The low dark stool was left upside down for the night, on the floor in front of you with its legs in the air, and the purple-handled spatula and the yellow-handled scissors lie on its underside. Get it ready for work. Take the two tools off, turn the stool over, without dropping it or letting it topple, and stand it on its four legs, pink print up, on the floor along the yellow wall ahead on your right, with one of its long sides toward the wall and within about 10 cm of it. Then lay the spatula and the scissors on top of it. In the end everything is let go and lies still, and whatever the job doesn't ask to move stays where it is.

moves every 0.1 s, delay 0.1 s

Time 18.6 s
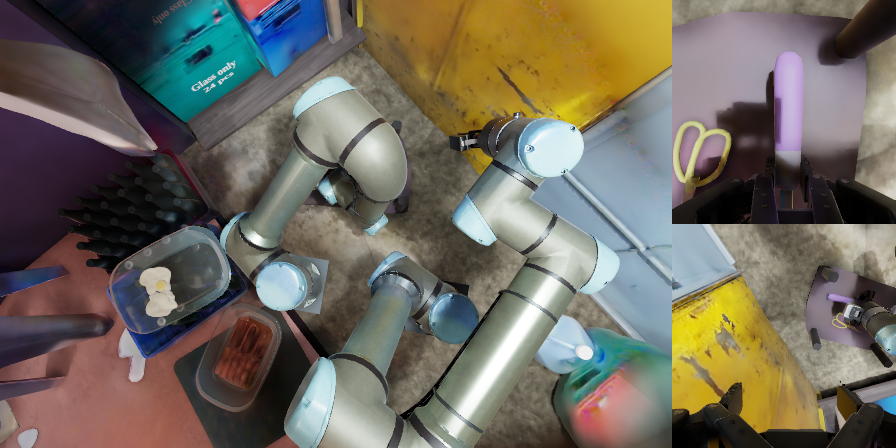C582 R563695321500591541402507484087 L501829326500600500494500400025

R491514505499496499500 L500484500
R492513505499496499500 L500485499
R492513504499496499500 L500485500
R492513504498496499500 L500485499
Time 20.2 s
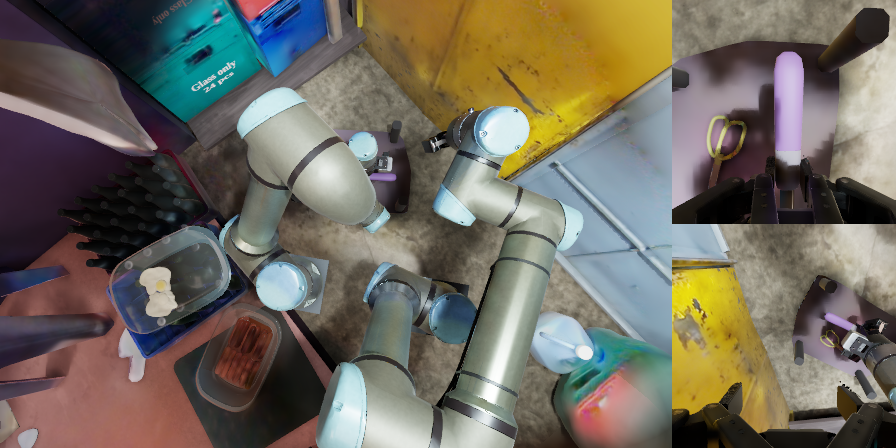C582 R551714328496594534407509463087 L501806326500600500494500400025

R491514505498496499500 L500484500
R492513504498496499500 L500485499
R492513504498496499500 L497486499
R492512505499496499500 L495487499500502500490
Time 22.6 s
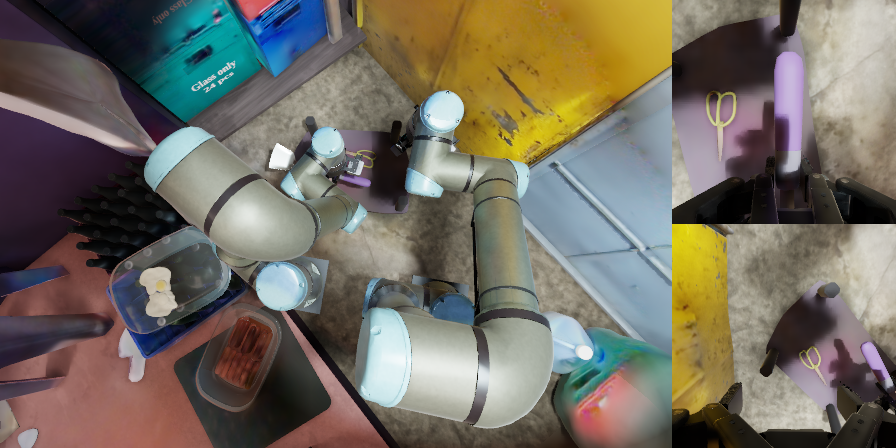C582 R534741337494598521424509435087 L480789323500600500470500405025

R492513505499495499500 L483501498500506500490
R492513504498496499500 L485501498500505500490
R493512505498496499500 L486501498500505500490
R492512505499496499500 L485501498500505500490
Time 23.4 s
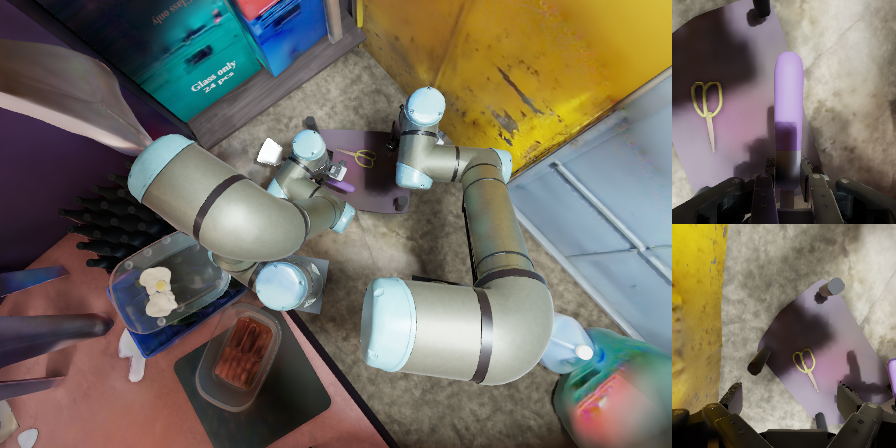C582 R527751340495598517432509427087 L467789321500600500457500410025

R492513506498496499500 L484501498500506500490
R493512505499496499500 L485500498500505500490
R492512505499496499500 L485500498500505500490
R492513505499496499500 L485501497500505500490
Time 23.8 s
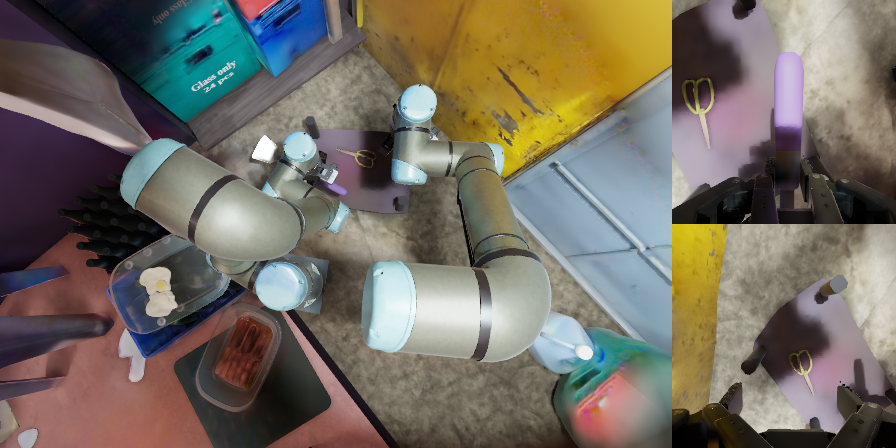C582 R525756342495599514436508424087 L462789321500600500451500413025

R491514505498495499500 L484501497500505500490
R491514505498495499500 L484501497500505500490
R491513505499495499500 L483501498500505500490
R491513505499496499500 L483501498500506500490
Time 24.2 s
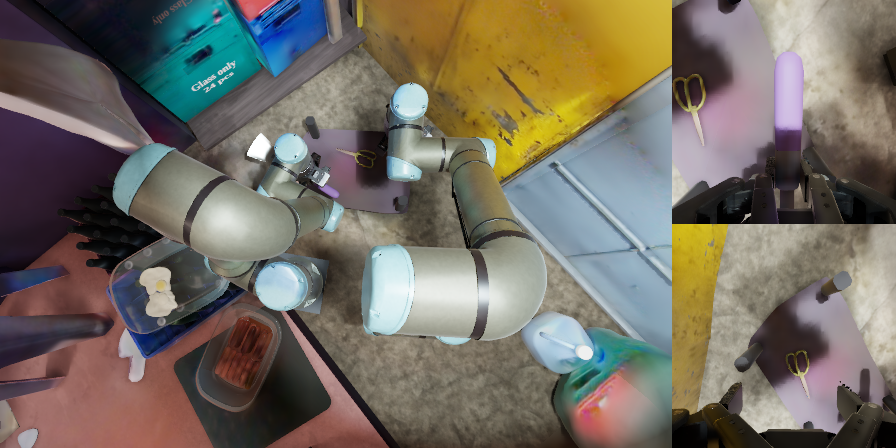C582 R521761343495599512441507420087 L456790320500600500446500416025

R492513505499496499500 L483501498500506500490
R492512505498496499500 L485501497500505500490
R493512505499496500500 L486501497500504500490
R492513505499496500500 L485501497500505500490
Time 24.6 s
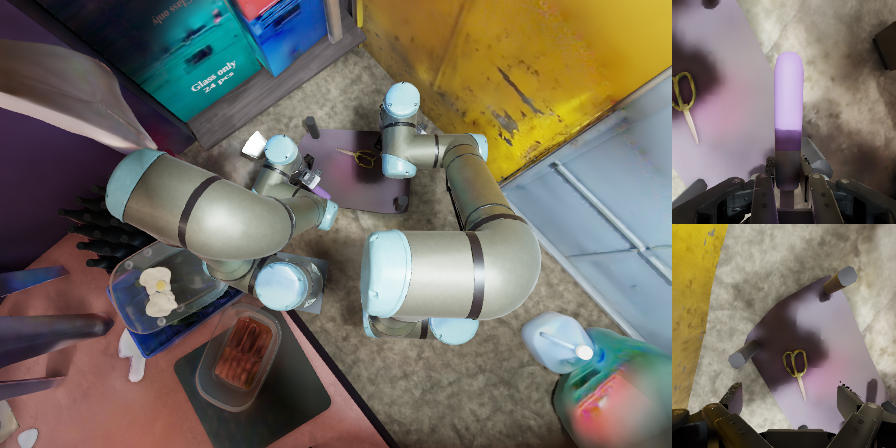C582 R519765345496599510445506417087 L450790319500600500440500420025

R492514505499496499500 L484501497500505500490
R491514505498495499500 L483501497500506500490
R492514505498495499500 L484501497500505500490
R492514505498496499500 L483501498500506500490
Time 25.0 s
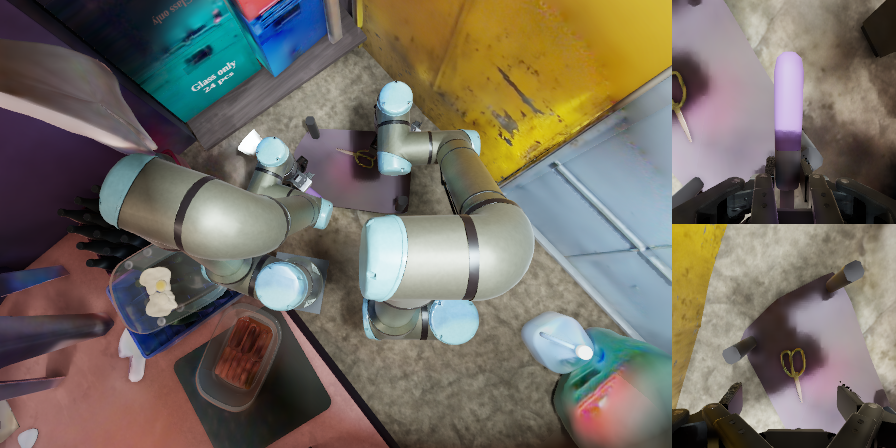C582 R516770347496600508449505414087 L445790318500600500435500424025

R491514504499496499500 L484502497499505500490
R493512504499496499500 L485502497499505500490
R493513504499496499500 L486502497499505500490
R494514505499497499500 L485501498500505500490
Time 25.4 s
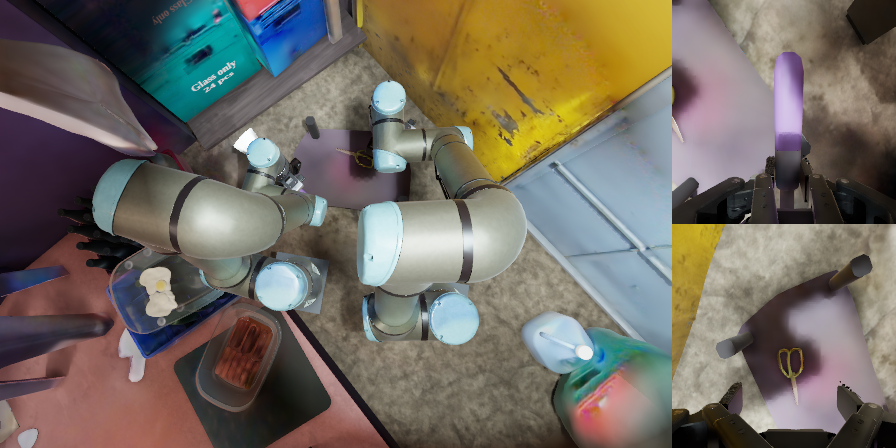C582 R513774348497600506453504412087 L440790318500600500431500428025

R493516504499497499500 L484501498500505500490
R494515504499497500500 L484501498500505500490
R493515504498496500500 L484502498500505500490
R493515504498496499500 L483502498500505500490
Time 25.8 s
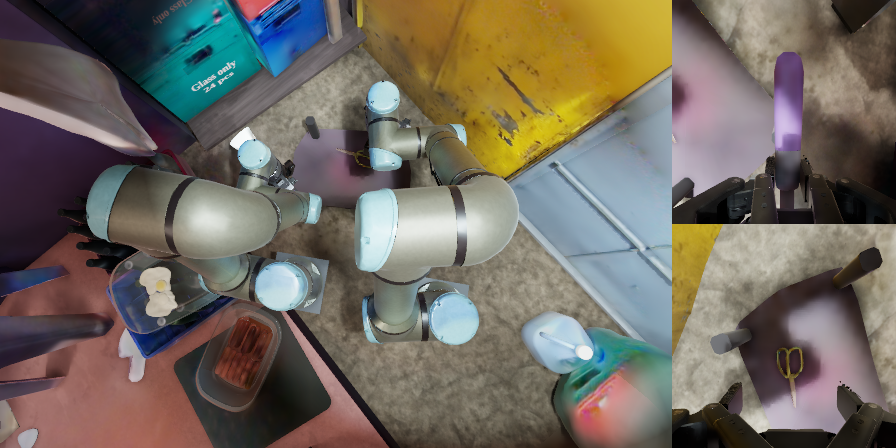C582 R511780349498600505457503410087 L433790317500600500426500433025

R493515504499496499500 L483502498500505500490
R494513503499497499500 L485501498500505500490
R495514503 L486502498500505500490
R495515503499498500500 L486503498500505500490
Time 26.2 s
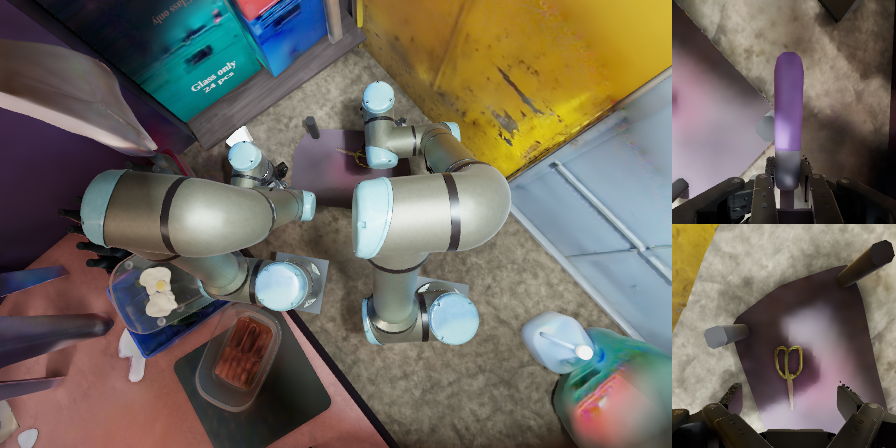C582 R509785351498600503461502408087 L427791316500600500422500438025

R496517502499498499500 L485504498500505500490
R495516503499497499500 L484505497500505500490
R495516503 L484504498500505500490
R495516503500497500500 L484505498500506500490
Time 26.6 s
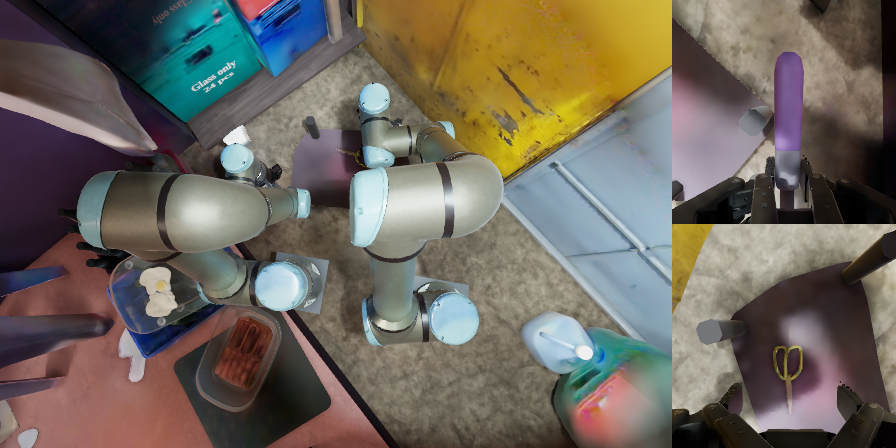C582 R507791351499600502463501407087 L422792315500600500418500443025

R495516503 L485504498500506500490
R496514503499497500500 L486504497499505500490
R497515502 L488506498499504500490
R498515501 L489510498500503500490
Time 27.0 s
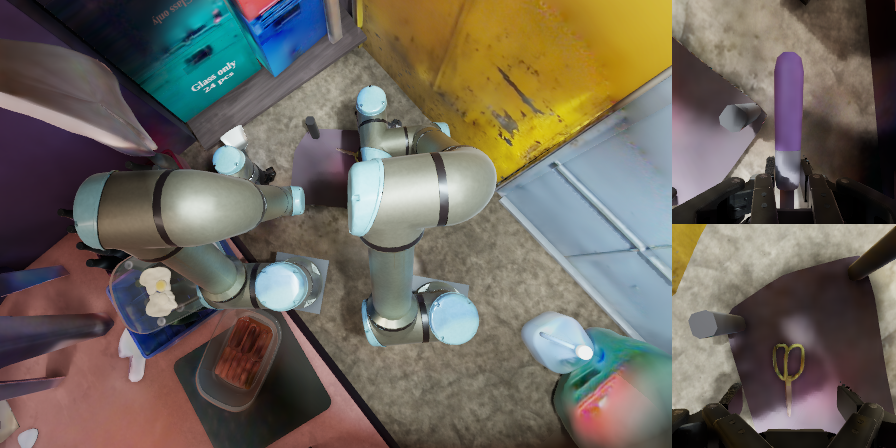C582 R506796352499600501466501406087 L417793315500600500414500448025

R497517500 L489513498500504500490
R497517501500499499500 L489512498500504499490
R497517502 L489512498499504499490
R498517502 L489512498500503500490
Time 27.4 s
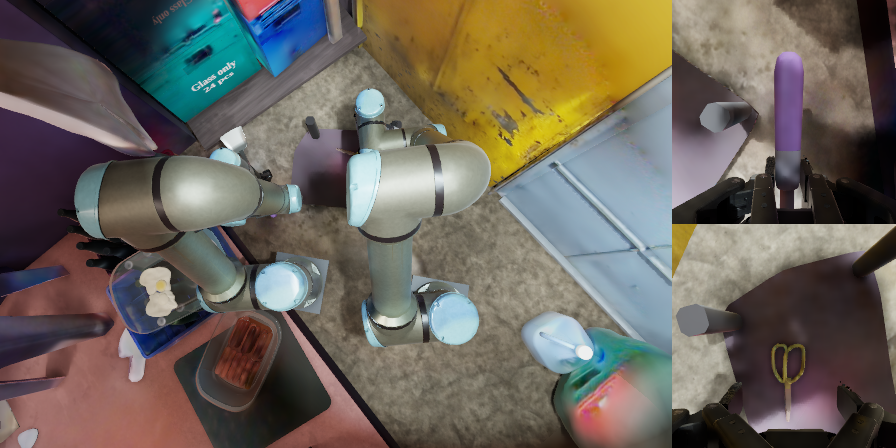C582 R505802353500600501467500406087 L412797314500600500412500453025

R498517501499499500500 L488512498500504500490
R498515501 L489511498500503500490
R499515501 L493512499
R499516501 L497515499
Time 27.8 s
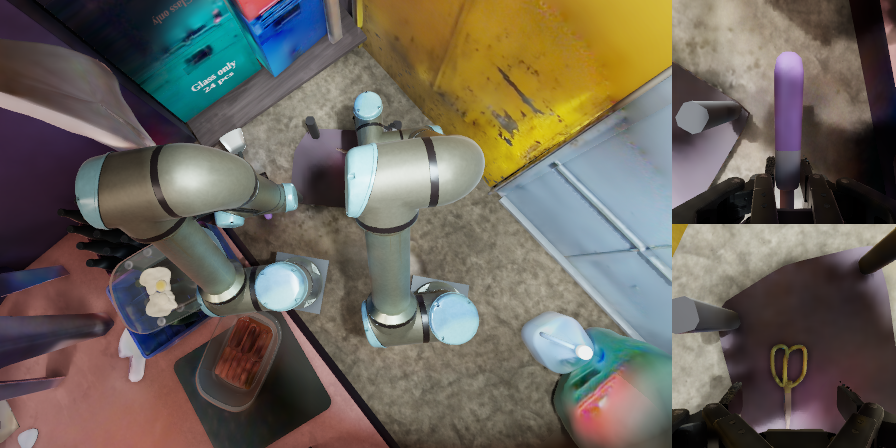C582 R504808353500600500468500405087 L408801314500600500410500457025

R500517500 L499517500500501500490
R500517500 L498517499
R500517500 L499517500
R499517501 L498517499
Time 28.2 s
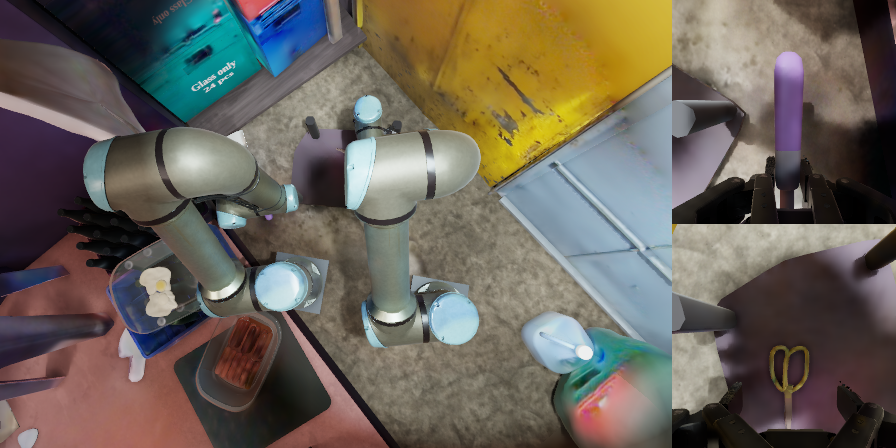C582 R504813353500600500468500405087 L408807314500600500410500457025

R499517501 L499517499500501500490
R500515500 L498515499
R500514500 L499514499
R500513500 L499513500
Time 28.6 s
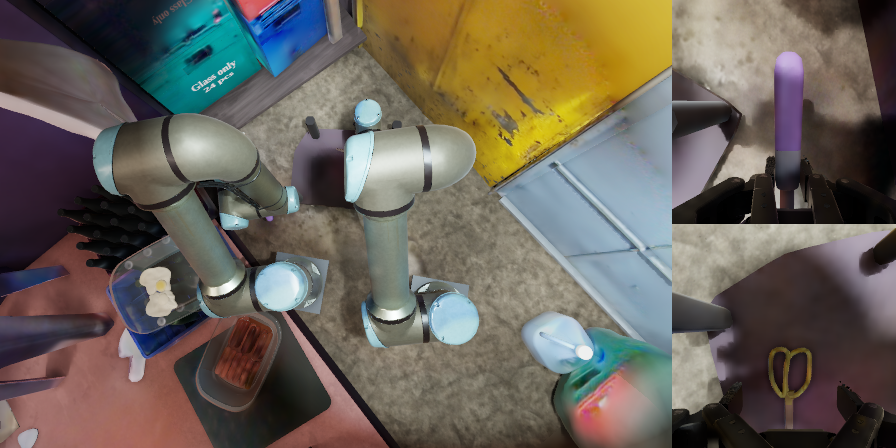C582 R504819353500600500468500405087 L407812314500600500409500458025

R500512501 L500513499
R500511500 L500512500
R500509501 L500510499
R500509500 L500509499
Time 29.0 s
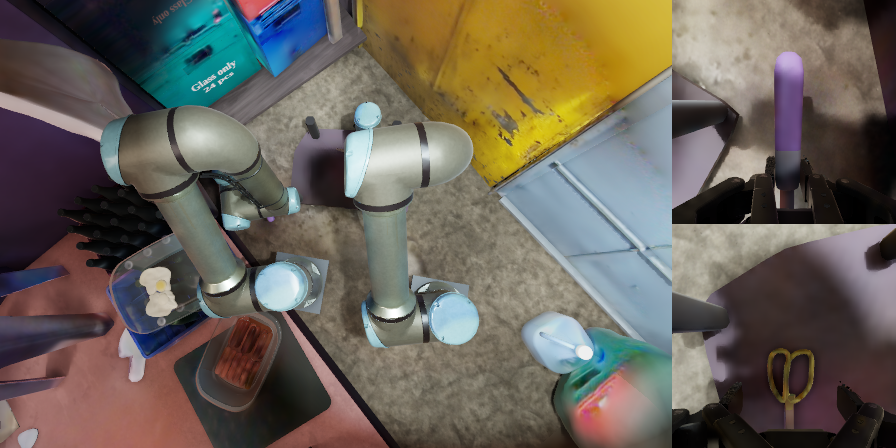C582 R504823353500600500468500405087 L407816314500600500409500458025

R500508500 L501508499
R500508500 L501508499
R500507501 L500507500
R500506501 L500506500
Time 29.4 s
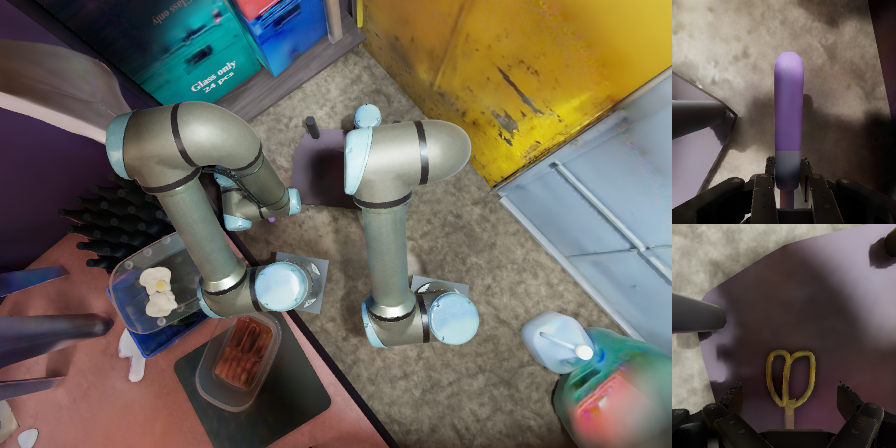C582 R504826353500600500468500405087 L407819314500600500409500458025

R500505500 L500506500
R500505500 L500505499
R500505500 L500505499
R500505501 L500504499
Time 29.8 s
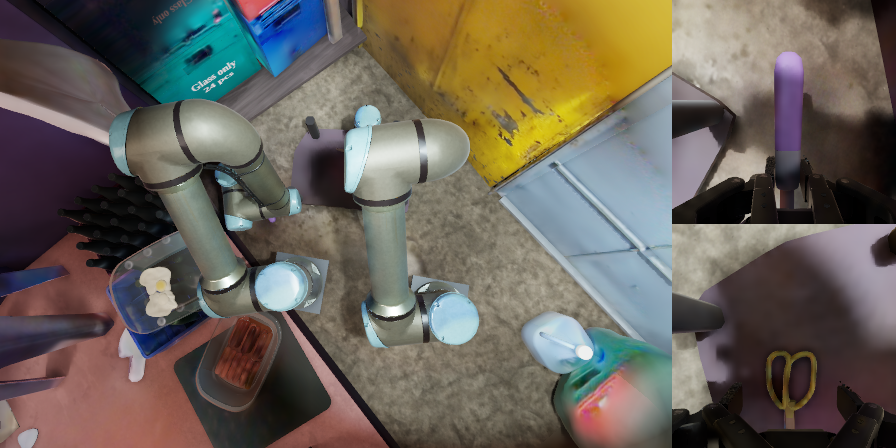C582 R504827353500600500468500405087 L407821314500600500409500458025

R500504500 L501504499
R500503501 L501504499
R500503500 L500504500
R500504500 L500504500
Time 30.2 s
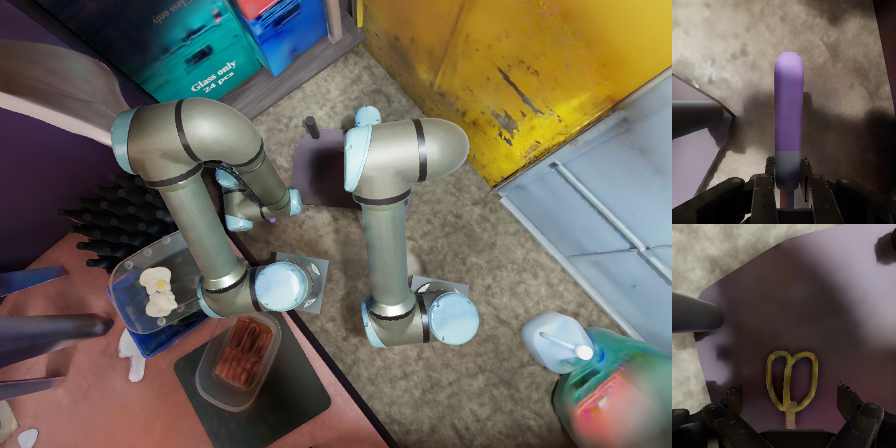C582 R504829353500600500468500405087 L407822314500600500409500458025

R500504500 L500504500
R500503500 L500504499
R500503500 L500504499
R500503500 L500503499
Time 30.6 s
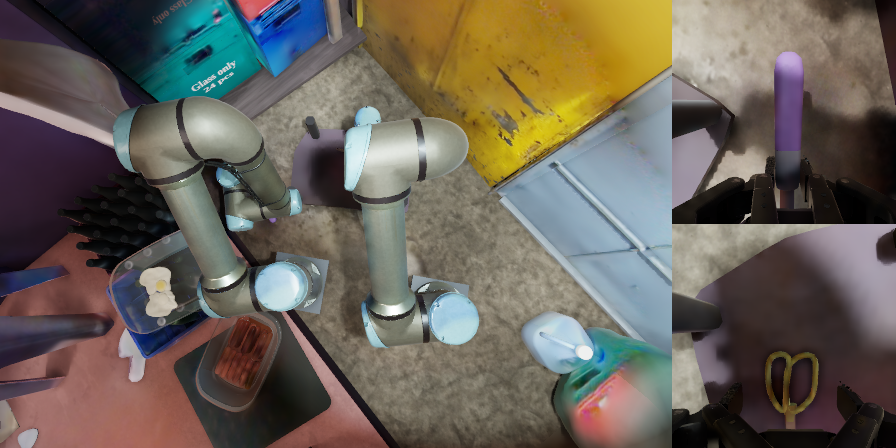C582 R504830353500600500468500405087 L407823314500600500409500458025

R500504500 L501503499
R500503501 L500503499
R500503501 L500503499
R500502501 L500502499
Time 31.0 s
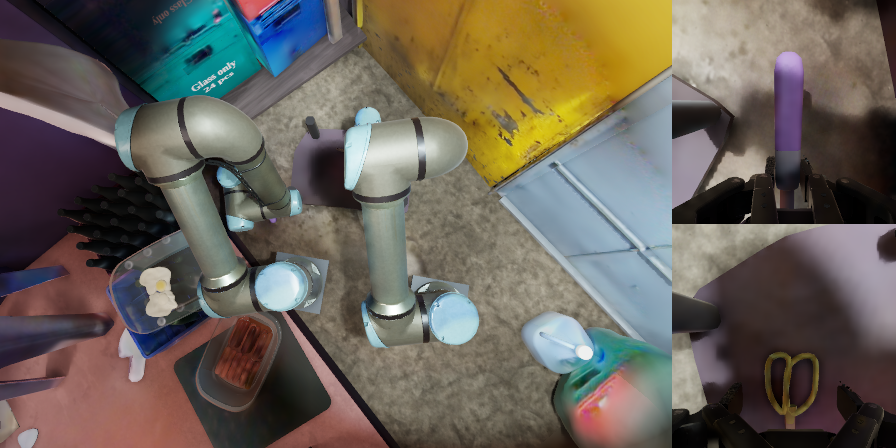C582 R504831353500600500468500405087 L407824314500600500409500458025

hold
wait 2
R500506499 L500507500
R499511499 L500513500
R499516499 L500517500
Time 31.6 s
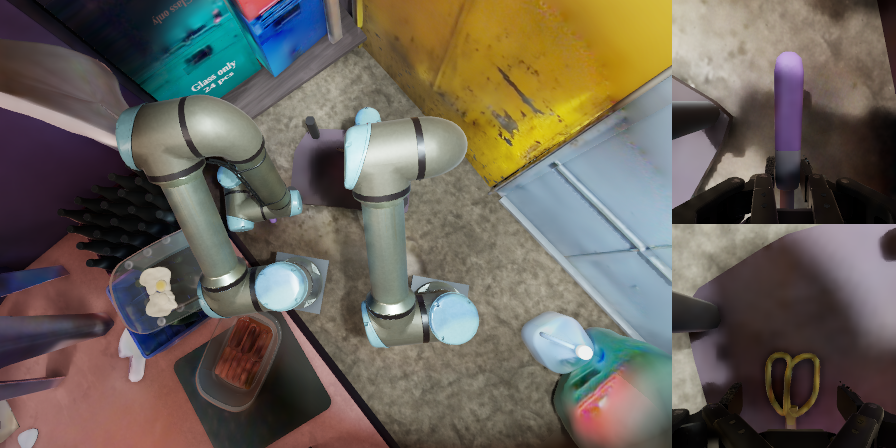C582 R504832353500600500468500405087 L407825313500600500409500458025

R499516499 L500517500
R499511499 L500512500
R499507499 L500512500
R499505500 L500512500
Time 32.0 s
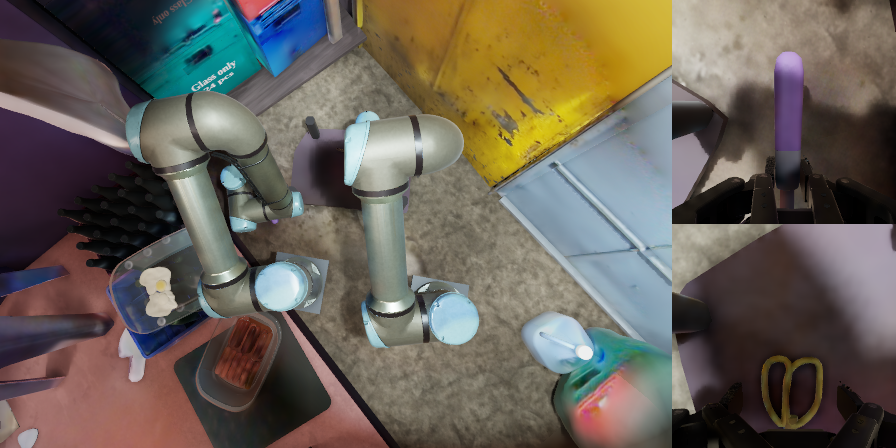C582 R504837353500600500468500405087 L407830313500600500409500458025

R500507500 L500517500
R500507500 L500517500
R500507500 L500517500
R500507500 L500516500
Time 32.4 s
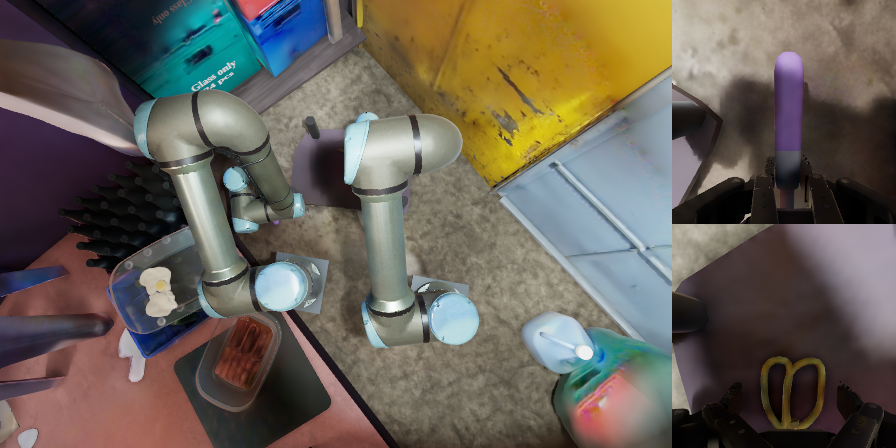C582 R504839353500600500468500405087 L407836313500600500409500458025

R500507500 L500516500
R500508500 L500516500
R500508500 L500517501
R500508500 L500516501
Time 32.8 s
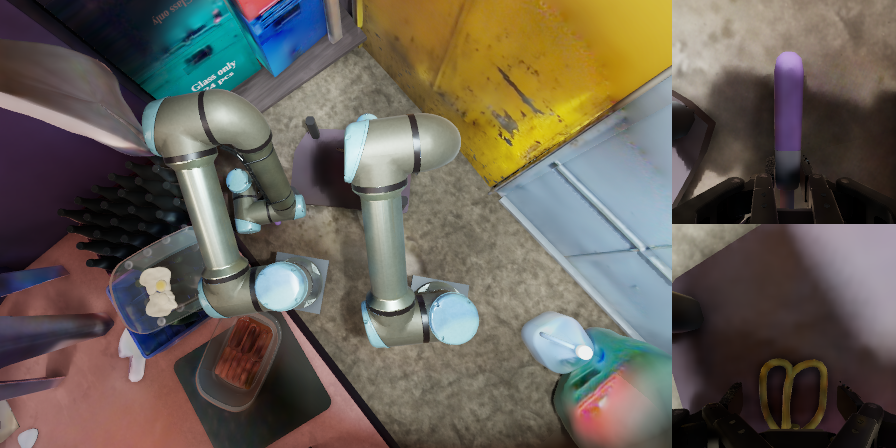C582 R504842353500600500468500405087 L407842313500600500409500458025

R500505500500500500492 L500515500
R500503500500500500492 L501513500
R500500500500500500479 L501508500500500500514
R500500500500500500486 L500503500500500500510
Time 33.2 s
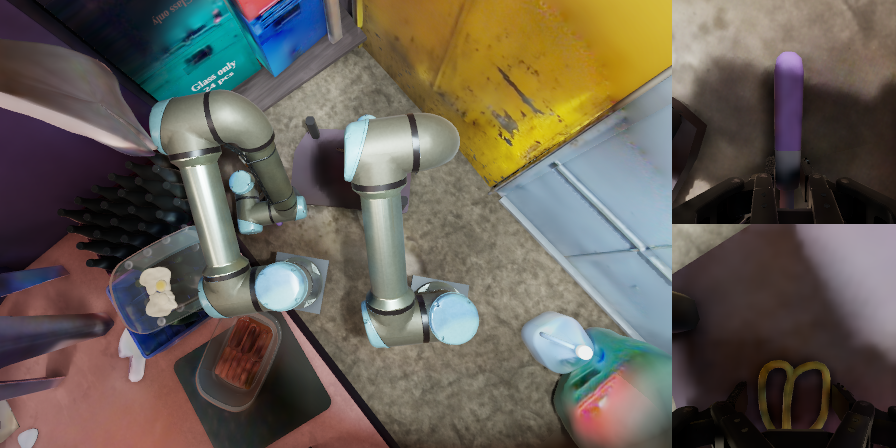C582 R504843353500600500468500405080 L407847313500600500409500458025

R500500500500500500487 L500500500500500500510
hold
hold
hold
